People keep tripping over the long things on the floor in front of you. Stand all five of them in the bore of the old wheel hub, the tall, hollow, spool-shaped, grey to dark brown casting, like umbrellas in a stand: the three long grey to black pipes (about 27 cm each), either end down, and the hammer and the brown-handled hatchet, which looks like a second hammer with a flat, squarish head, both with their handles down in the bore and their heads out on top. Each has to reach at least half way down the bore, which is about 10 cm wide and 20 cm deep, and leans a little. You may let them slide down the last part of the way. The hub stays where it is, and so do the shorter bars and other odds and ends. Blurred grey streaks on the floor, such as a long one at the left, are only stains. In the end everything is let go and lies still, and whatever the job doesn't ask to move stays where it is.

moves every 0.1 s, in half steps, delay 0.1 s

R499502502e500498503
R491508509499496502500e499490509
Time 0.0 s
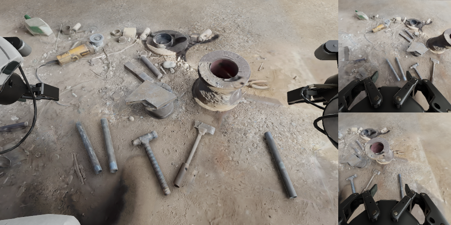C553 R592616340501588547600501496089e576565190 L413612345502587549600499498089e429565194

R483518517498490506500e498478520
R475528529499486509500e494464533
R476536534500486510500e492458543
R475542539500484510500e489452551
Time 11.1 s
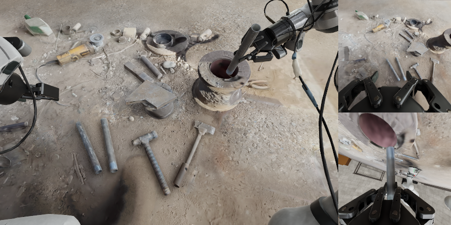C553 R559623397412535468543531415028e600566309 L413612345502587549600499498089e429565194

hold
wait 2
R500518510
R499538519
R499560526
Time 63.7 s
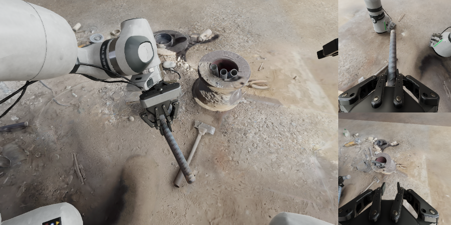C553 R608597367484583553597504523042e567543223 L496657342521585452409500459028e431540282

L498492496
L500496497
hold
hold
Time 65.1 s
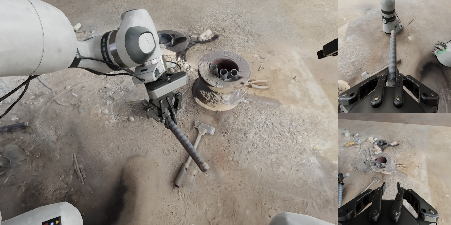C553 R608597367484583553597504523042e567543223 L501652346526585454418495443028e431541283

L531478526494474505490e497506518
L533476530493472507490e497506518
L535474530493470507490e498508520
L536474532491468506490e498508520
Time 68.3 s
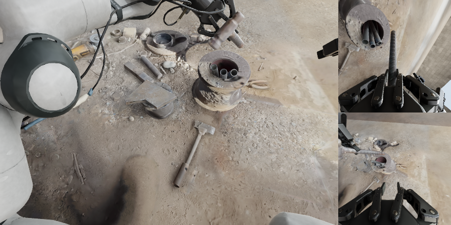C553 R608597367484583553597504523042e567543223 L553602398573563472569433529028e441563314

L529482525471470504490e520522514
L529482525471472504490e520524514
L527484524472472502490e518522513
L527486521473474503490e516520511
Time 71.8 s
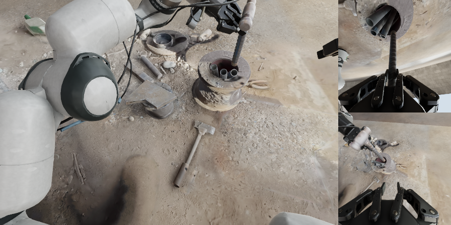C553 R608597367484583553597504523042e567543223 L566609412580556478539479590028e451579323

L504570515
L505570513
L505570513
L505568513
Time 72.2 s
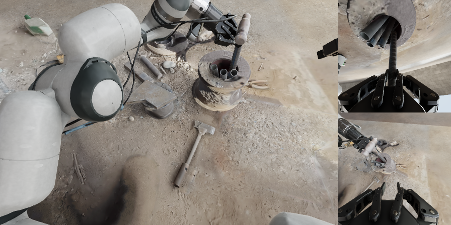C553 R608597367484583553597504523042e567543223 L567624415580556478539479590028e452584326

L504568512
L500554507
L498554506
L500500500500500500490
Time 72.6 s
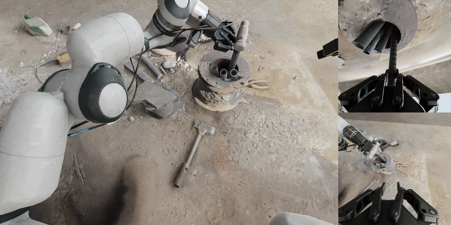C553 R608597367484583553597504523042e567543223 L568630417581554478538479590028e453589327

L500500500
hold
hold
hold
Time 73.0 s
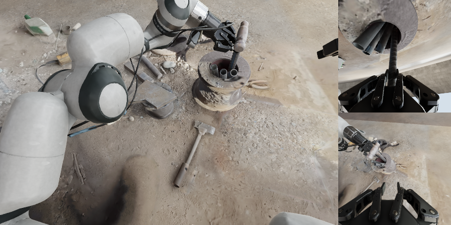C553 R608597367484583553597504523042e567543223 L568630417582554478538479590028e453589327

hold
L488496504500498510490
L477494506503496519490
L475512507502496518490
L484536501499500509490
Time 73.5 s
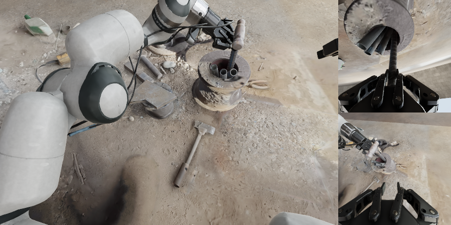C553 R608597367484583553597504523042e567543223 L565629419578560481537480591028e453588327

L492562504
L490566508
L490554508
L490556508
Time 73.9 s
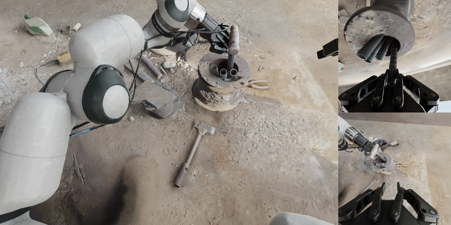C553 R608597367484583553597504523042e567543223 L564636421578560482537480591028e453591328

L492554504
L494552501
L496528499
L493524500
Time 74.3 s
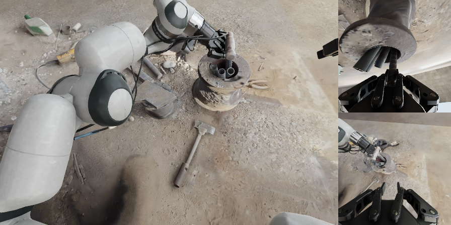C553 R608597367484583553597504523042e567543223 L563644423578560482537481591027e454596329

L492530501
L494532498
L494526498
L494526498
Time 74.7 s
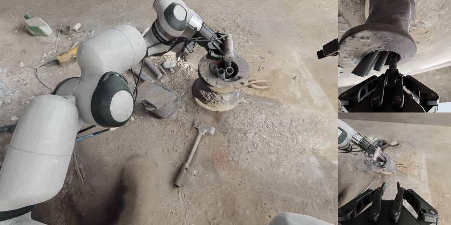C553 R608597367484583553597504523042e567543223 L563646424578560482537481591027e454598330

L494526498
L495528497
L496524495
L495522494
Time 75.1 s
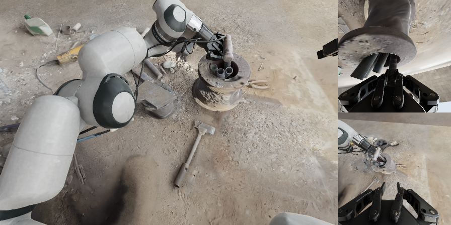C553 R608597367484583553597504523042e567543223 L562648424578560482537481591027e455600330

L495522494
L495522494
L495522494
L495522494
L496522495
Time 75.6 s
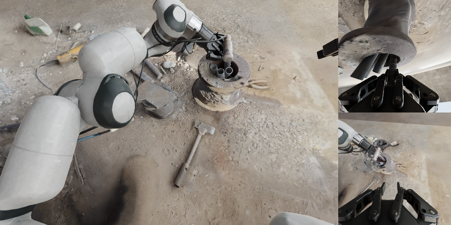C553 R608597367484583553597504523042e567543223 L562648424578560481537480591027e455600330

L496520495
L495516497
L494506498
L494500498
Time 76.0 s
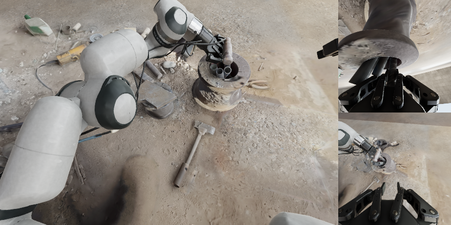C553 R608597367484583553597504523042e567543223 L563651424577561481538481591027e455601330

L494500498
L494500498
L494500498
L494500498
L494500498
L494500498
L494500498
L494500498
L494500498499502502514
L494500498499502502513
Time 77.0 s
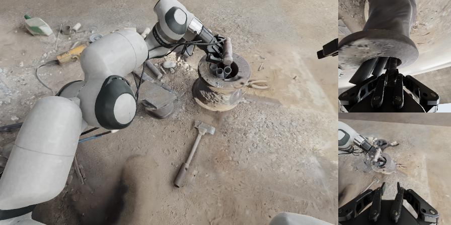C553 R608597367484583553597504523042e567543223 L563651424577561481538481591027e455601330

L494500498499500502513
L499502502502500501507
L500500500
L500500500500500500500
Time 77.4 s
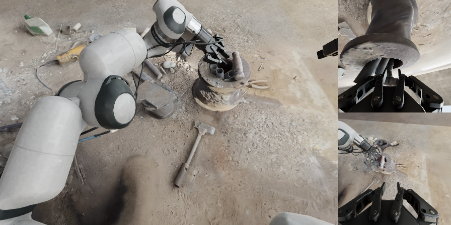C553 R608597367484583553597504523042e567543223 L561651424576562480539482590040e455601330

L496506499
L500504500
L504502501
L506500499
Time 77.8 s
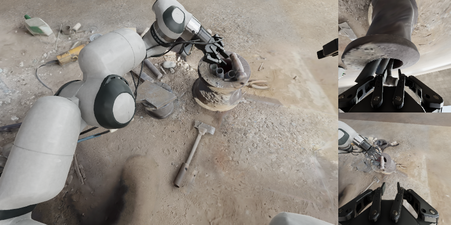C553 R608597367484583553597504523042e567543223 L560651423576562479539483590040e454601330

hold
hold
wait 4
L478478507
L456456513501500498500
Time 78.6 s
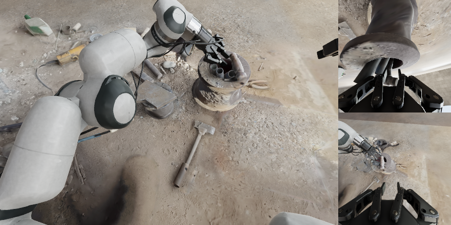C553 R608597367484583553597504523042e567543223 L561651424576562480539482590040e454600330

L439428511
L441418500
L465436495
L479458495
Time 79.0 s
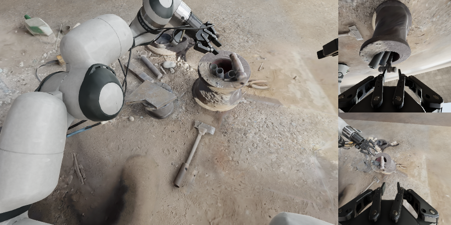C553 R608597367484583553597504523042e567543223 L550636426576561480539481590040e449592330

L493488495
L500496497
L501500496
Le497490498
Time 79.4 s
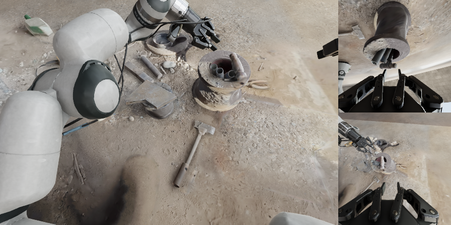C553 R608597367484583553597504523042e567543223 L548633426576561480539481590040e447589330

hold
hold
hold
hold
hold
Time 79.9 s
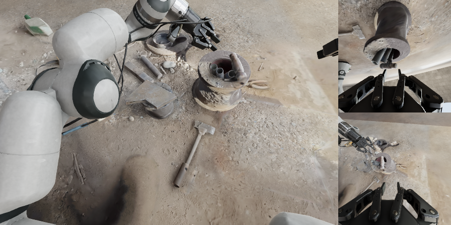C553 R608597367484583553597504523042e567543223 L548633426576561480539481590040e447589329

hold
hold
L496494488497490508517
L493490475494482515517
L488488455493476524514
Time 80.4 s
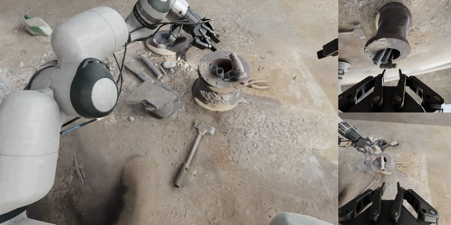C553 R608597367484583553597504523042e567543223 L548633425576562481537483591044e447587329

L487492449491474528505
L484508450492472529500
L486510451492474529500
L483518447491472530500
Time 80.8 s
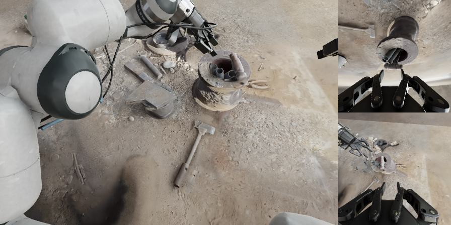C553 R608597367484583553597504523042e567543223 L545631415565576491519496598058e446566316

L483522447489472529500
L485530445491472528500
L480536445489474529500
L479540446489474529500
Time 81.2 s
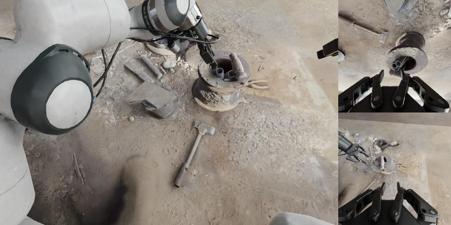C553 R608597367484583553597504523042e567543223 L541636403550587495499506600058e447556305

L483540447491474528500
L483544447492474526500
L484548450492476526500
L484548453491478523500
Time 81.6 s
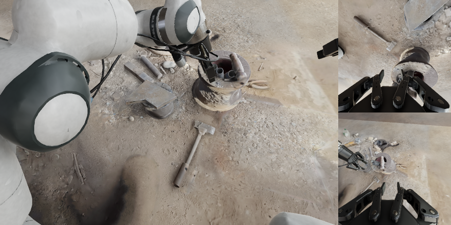C553 R608597367484583553597504523042e567543223 L538645392533594496478512597058e449553299

L483548454491478523500
L483550451491478520500
L484548453492480521500
L485552455491480520500
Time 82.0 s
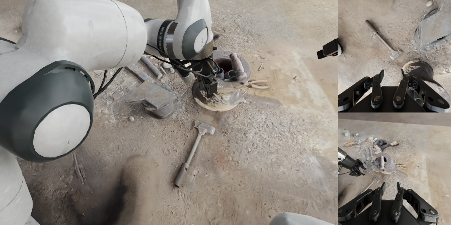C553 R608597367484583553597504523042e567543223 L534655381519598493461515591058e452552296

L485552458491480520500
L488554458491480520500
L487554459493480520500
L489552460492482519500
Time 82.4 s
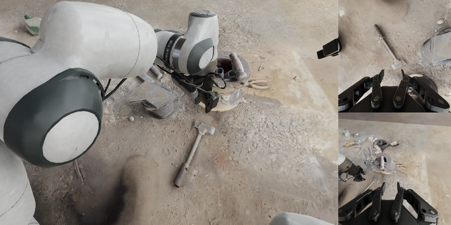C553 R608597367484583553597504523042e567543223 L531666372507599487445514583058e455553295

L488554462492482519500e553516481
L488556462489480519500e581524461
L494554457489478519500
L494556457489480519500
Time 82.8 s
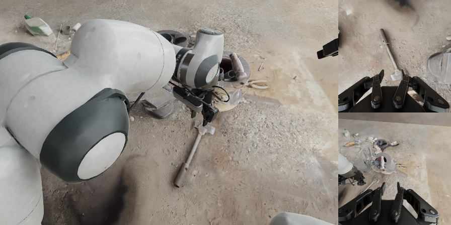C553 R608597367484583553597504523042e567543223 L528676365498598482434512574058e463555292

L488558465491480520500
L488552468490478518500e594564446
L496542468491482516500
L496532478492488511500
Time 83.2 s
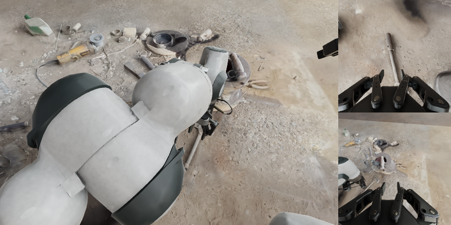C553 R608597367484583553597504523042e567543223 L525688355488595472421508561058e481565282

L493524483492488511500e554560472
L495516487493486510500e552564468
L501518484495490511500
L502518487494494508500
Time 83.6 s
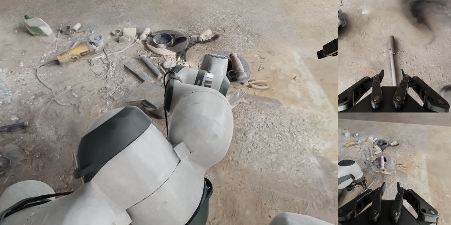C553 R608597367484583553597504523042e567543223 L523694350483592465414504551058e492577275

L497510493494494505500
L499506494497494505500e523542484
L503506492e526542477
L502510490498498506500
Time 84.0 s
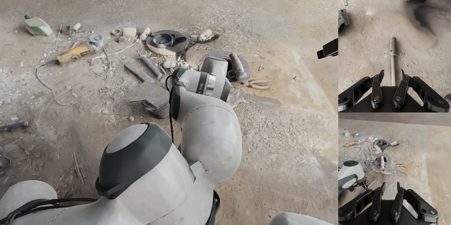C553 R608597367484583553597504523042e567543223 L523696349482590461412503547058e497584273

L500508490495494507500
L496506495495494504500
L501506498
L504500498e506514492
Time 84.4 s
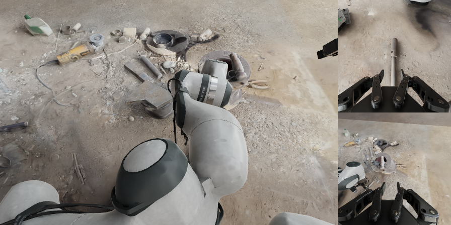C553 R608597367484583553597504523042e567543223 L522698347481589458410501543058e500591271

L503498500e505512493
hold
L502504497
hold
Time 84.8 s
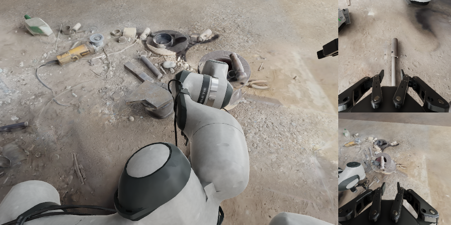C553 R608597367484583553597504523042e567543223 L522698347481589458410501544058e501593270

hold
hold
hold
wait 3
L497520493500502500484
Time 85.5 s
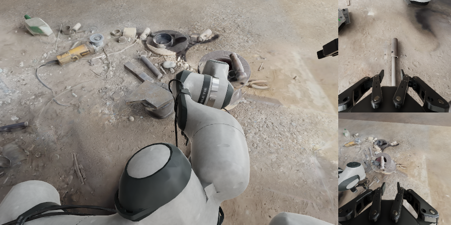C553 R608597367484583553597504523042e567543223 L522698347480589458410501544058e501593270

L496538488500502500484
L496546485500502500487
L499528494e513534482
L500516497e511534484
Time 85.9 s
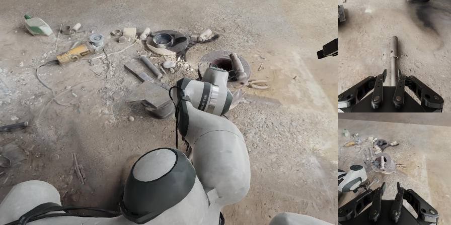C553 R608597367484583553597504523042e567543223 L522704345479589458411500545041e502596269

L500516497
L500524493
L500516497
L500516497e505526489
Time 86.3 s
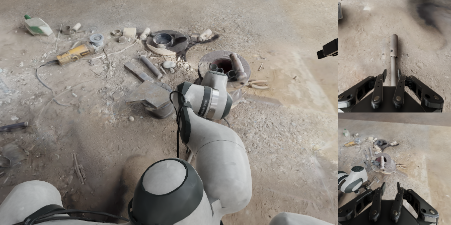C553 R608597367484583553597504523042e567543223 L521708344479588459411500545041e504601266

L500512500e508530486
L500514497
L502510497
L501510498
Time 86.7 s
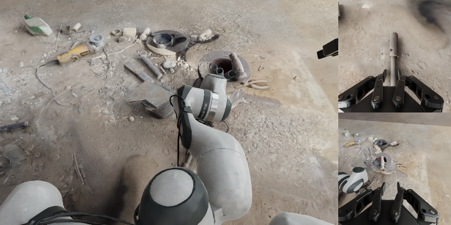C553 R608597367484583553597504523042e567543223 L521710343479589459411500545041e505606265

L500508500501500498460e502514494
L500506500501500498460e502512494
L498502499500500500461
L498504499500498500471
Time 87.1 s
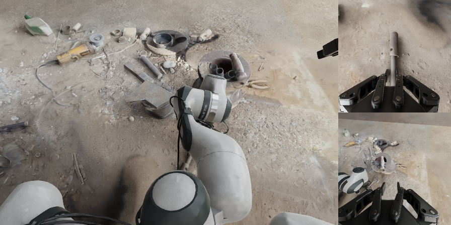C553 R608598367484583553597504523042e567543223 L521711343479589459411500545024e505607264

L504504498500500497480
L504504498500500497481
L504504498500500497481
L504504498
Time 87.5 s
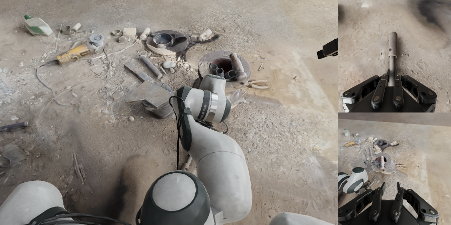C553 R608598367484583553597504523042e567543223 L520711343479589459411500545019e505607264

L504504498
L504504498
L504504498
L504504498
L504504498
L504504498
L504504498
L504504498
L504504498
L504504498
L504504498
L504504498
L504504498
L504504498
L504504498
L504504498
L501490498
L498476499
L490442498
L481410499
L470378498503508495490e494452459
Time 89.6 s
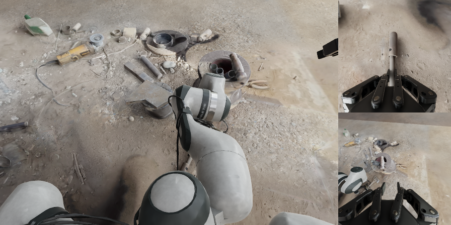C553 R608598367484583553597504523042e567543223 L520706343480589459411501545019e504604262

L467374494505514489490e489448446
L466378493511520481490
L471380492512524476490
L480376511516526474490
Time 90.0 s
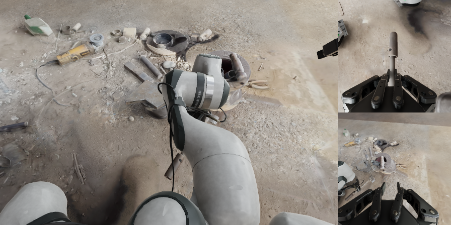C553 R608598367484583553597504523042e567543223 L516684343486593466417508555019e502594253

L487374518516526474490
L501376527515524471490
L503376534515524471490
L510378541517522473490
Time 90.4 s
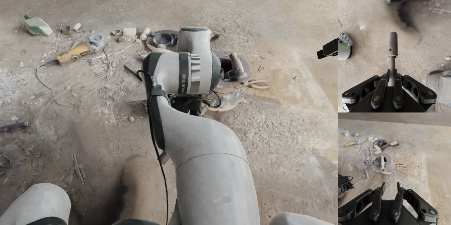C553 R608598367484583553597504523042e567543223 L515661348500598478432516571019e496581246

L516380543517522473490e461436504
L523386548517522473490e462438512
L525386552518522471490
L525392559518522471490
